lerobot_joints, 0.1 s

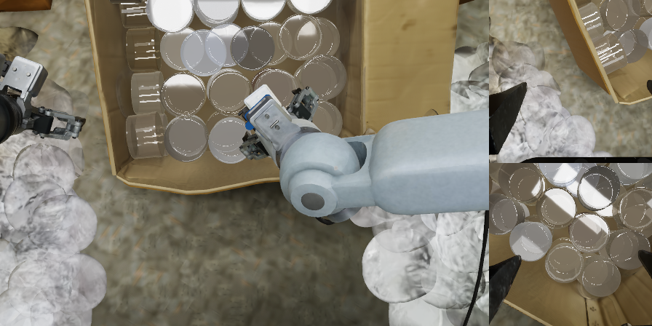R joints 30 55 -89 120 108 -23 58, 488 -45 362, 63 14 -77, 57 -75 33, 101. L joints 94 22 -43 -119 -112 32 -19, 470 297 421, 47 -13 -87, -35 -93 -5, 101. Camera 103 4 1195, 33 0 -94, -1 -100 0
{"right_j1.pos": 30.3, "right_j2.pos": 55.1, "right_j3.pos": -89.2, "right_j4.pos": 119.5, "right_j5.pos": 108.0, "right_j6.pos": -22.7, "right_j7.pos": 58.1, "right_grip.pos": 100, "left_j1.pos": 93.6, "left_j2.pos": 21.9, "left_j3.pos": -42.7, "left_j4.pos": -119.5, "left_j5.pos": -111.9, "left_j6.pos": 32.3, "left_j7.pos": -18.9, "left_grip.pos": 99}

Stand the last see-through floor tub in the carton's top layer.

{"right_j1.pos": 31.3, "right_j2.pos": 53.2, "right_j3.pos": -89.1, "right_j4.pos": 125.8, "right_j5.pos": 109.7, "right_j6.pos": -21.9, "right_j7.pos": 62.3, "right_grip.pos": 100, "left_j1.pos": 93.6, "left_j2.pos": 21.9, "left_j3.pos": -42.7, "left_j4.pos": -119.5, "left_j5.pos": -111.9, "left_j6.pos": 32.3, "left_j7.pos": -18.9, "left_grip.pos": 100}
